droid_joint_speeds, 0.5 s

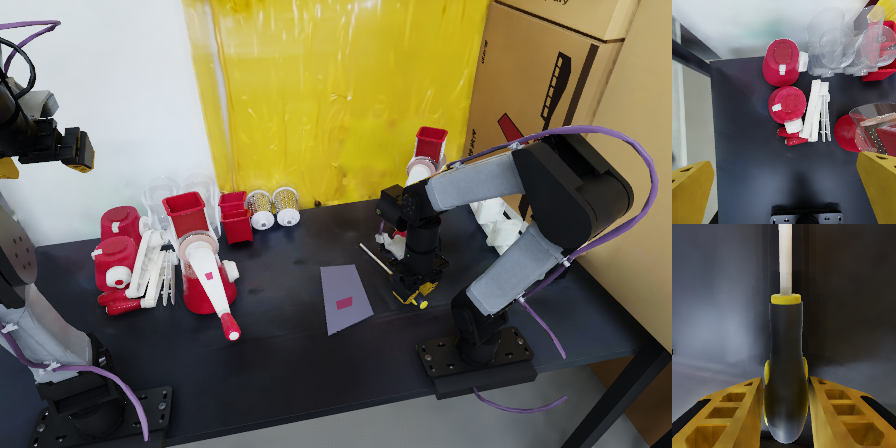R joints 24 72 32 -51 0 5, 143 -246 27, -3 -1 -100, 33 -95 0, 28. L joints 13 78 98 -83 5 11, 278 358 312, 45 1 -89, 0 -100 -1, 93. Camera -371 20 665, 76 -16 -63, -20 -98 1

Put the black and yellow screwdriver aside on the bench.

[0.00, 0.00, 0.00, 0.00, 0.00, 0.00, 0.78, 0.00, 0.00, 0.00, 0.00, 0.00, 0.00, 0.00]
